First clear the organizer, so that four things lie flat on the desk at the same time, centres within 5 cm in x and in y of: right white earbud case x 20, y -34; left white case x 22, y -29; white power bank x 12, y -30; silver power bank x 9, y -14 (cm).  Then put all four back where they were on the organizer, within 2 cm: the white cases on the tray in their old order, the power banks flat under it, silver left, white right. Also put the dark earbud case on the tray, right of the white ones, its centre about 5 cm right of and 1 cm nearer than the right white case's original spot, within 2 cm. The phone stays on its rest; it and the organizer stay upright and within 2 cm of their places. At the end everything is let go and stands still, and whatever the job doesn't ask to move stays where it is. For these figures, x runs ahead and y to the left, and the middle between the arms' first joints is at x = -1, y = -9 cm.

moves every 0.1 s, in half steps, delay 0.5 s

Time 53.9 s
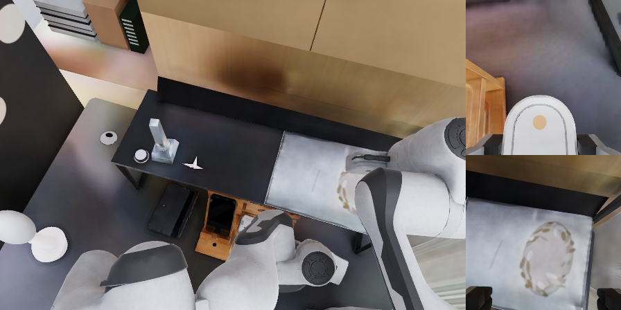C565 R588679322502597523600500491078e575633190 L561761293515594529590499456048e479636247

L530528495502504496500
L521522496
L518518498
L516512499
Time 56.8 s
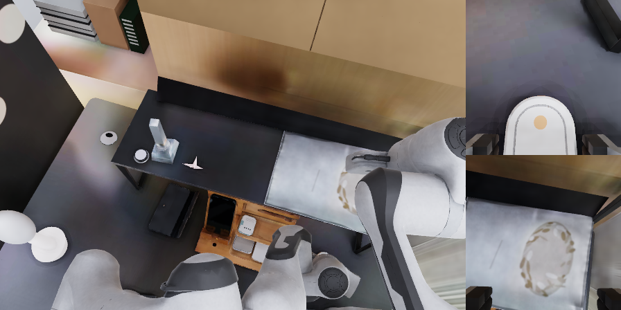C565 R588679322502597523600500491078e575633190 L575782289518594529586500449062e494653246

L493440504
L488422510500502500500
L463408521
L437402528
L396400530503500501500
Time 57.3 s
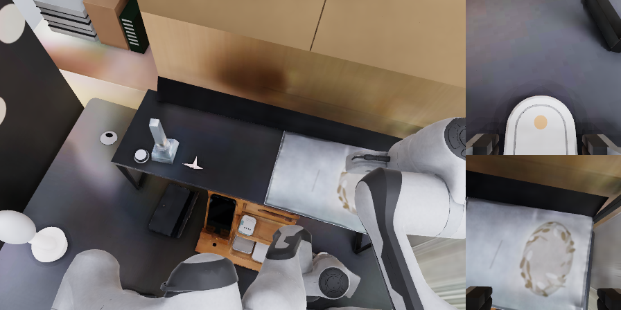C565 R588679322502597523600500491078e575633190 L575781289517594529586500449062e494653246

L365400526507494500500
L356418516508490497500
L358438500507488496500
L367458492504490495500
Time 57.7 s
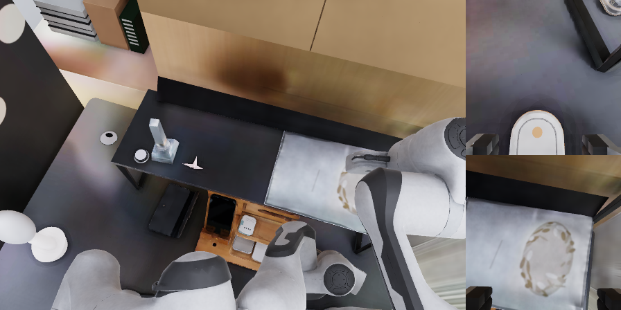C565 R588679322502597523600500491078e575633190 L577773291518594530587499450062e490649245

L398476489501494494500
L402484491501494494500
L398486496501492494500
L388484500503490493500
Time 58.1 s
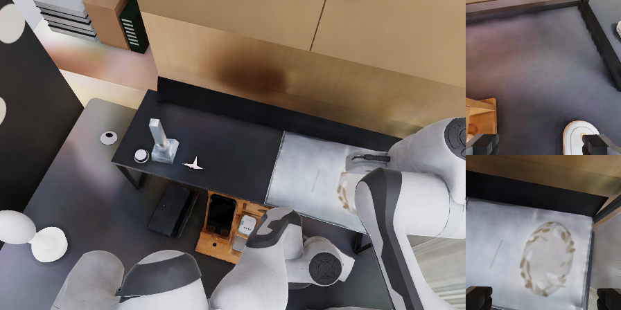C565 R588679322502597523600500491078e575633190 L563760299517592536589502454062e481638244

L406488493500494496500
L406494491500494496500
L409498491498494497500
L410500493500494496500
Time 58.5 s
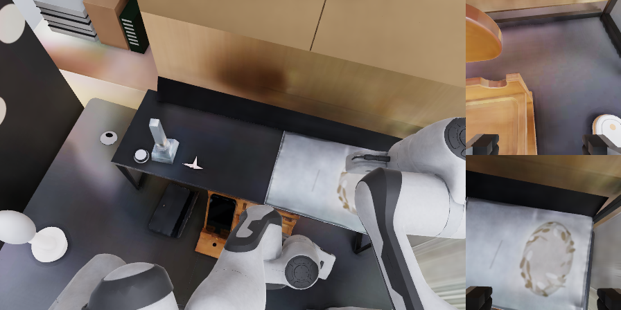C565 R588679322502597523600500491078e575633190 L550755300516590541592502460062e473633238

L428504491
L435510491498498497500
L445516495499498498500
L447516498
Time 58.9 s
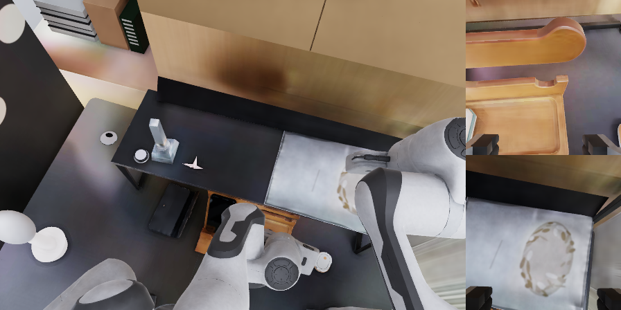C565 R588679322502597523600500491078e575633190 L540753303515588546594502465062e469631233

L450516499500498500500
L456516497
L465520496
L471522499
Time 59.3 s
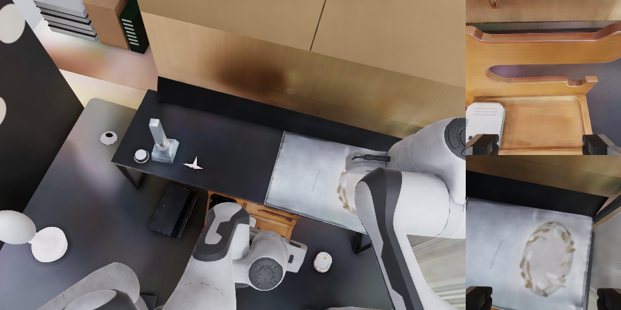C565 R588679322502597523600500491078e575633190 L531751304515586548595501469062e465629230

L475526502
L475530506
L476530503
L478526502
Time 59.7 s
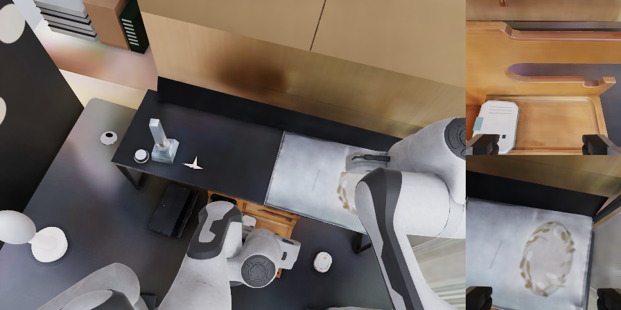C565 R588679322502597523600500491078e575633190 L527752306514587548596500472062e465629230

L478522499
L482520497
L481518496
L481518496
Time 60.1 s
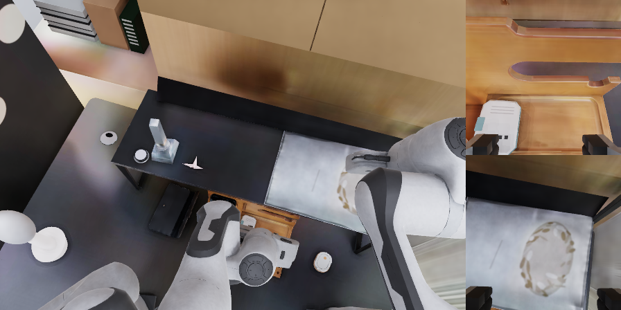C565 R588679322502597523600500491078e575633190 L526753306515587548596499472062e466629231

L482516497
L486512497
L493506500
hold
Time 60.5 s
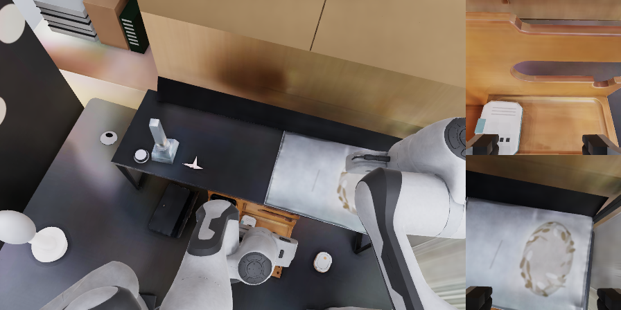C565 R588679322502597523600500491078e575633190 L526754307514587548596499472062e467630231

hold
hold
hold
hold
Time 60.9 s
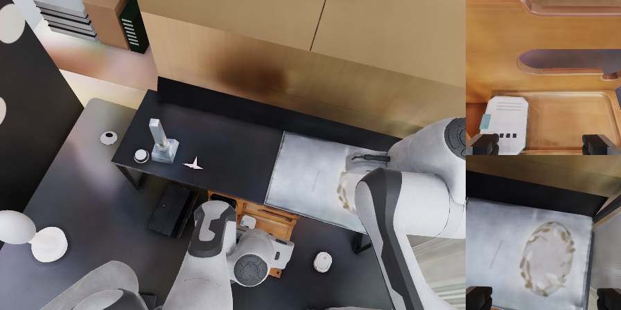C565 R588679322502597523600500491078e575633190 L524756306514586548596501471062e468631231

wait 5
L507502512
L511506521
L513508527
L513508525
L512510519
L510514512
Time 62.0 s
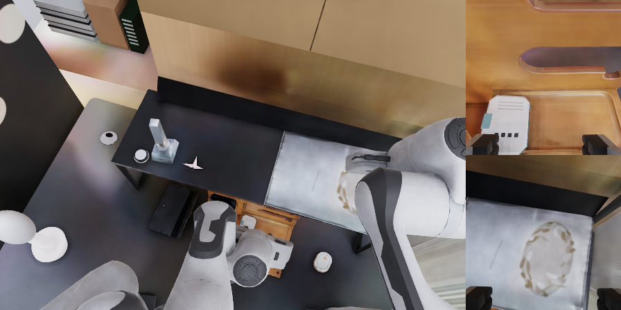C565 R588679322502597523600500491078e575633190 L523756307514586548596501471062e469631231

L509516506
L507516503
L507516503
L504514502
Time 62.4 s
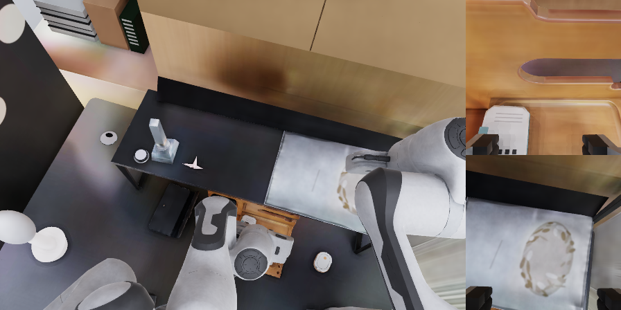C565 R588679322502597523600500491078e575633190 L524757310514587548596500472062e471632234

L504514502
L504512502
L505510504
L505508504
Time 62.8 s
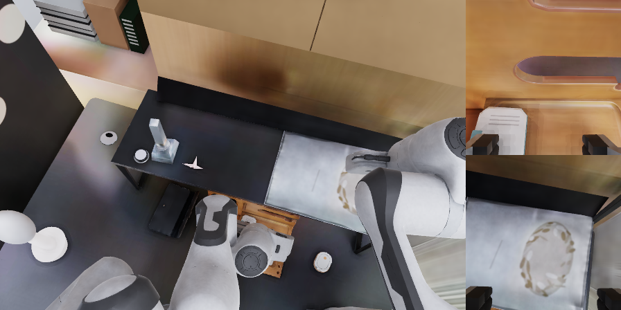C565 R588679322502597523600500491078e575633190 L525759310515587547596499472062e472632236

L504506507
L504504507
L504504507
L506504506
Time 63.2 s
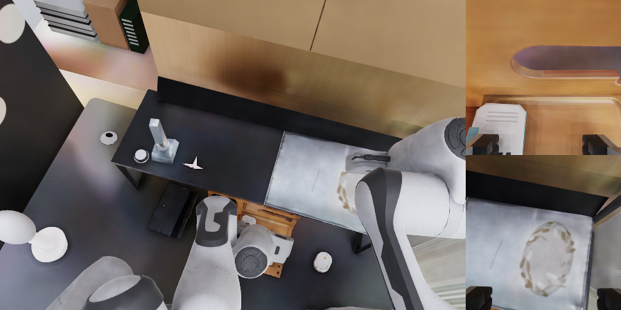C565 R588679322502597523600500491078e575633190 L525760310515587546596499471062e473633236

L505504504
L503504501
L500504500
L497504499
L496504498
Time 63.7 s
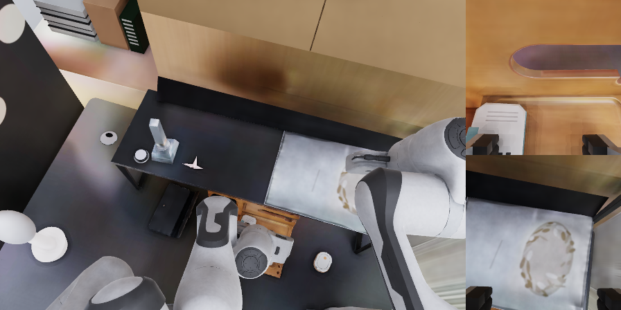C565 R588679322502597523600500491078e575633190 L525760310515587547596500470062e474634235

L496504498
L496502498
L496502498
L496502498
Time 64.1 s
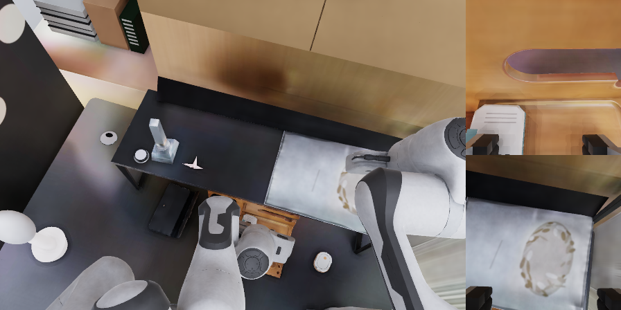C565 R588679322502597523600500491078e575633190 L526760311515586548595501470062e475635234

L496502498
L497504492
L500504488
L509504485
L519504481
L528504480
L531502482
L534500486
L534500486
L526500488
L518500491
